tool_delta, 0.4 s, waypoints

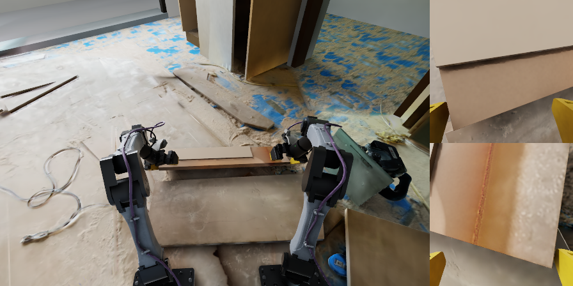R 278 724 544, -39 91 15, 92 38 11, 93. L -246 732 537, 39 90 19, 92 -38 -5, 93. Camera 812, -3 74 67, 100 3 0

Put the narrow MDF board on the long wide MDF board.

R470453499517491504500 L468537493487491497500
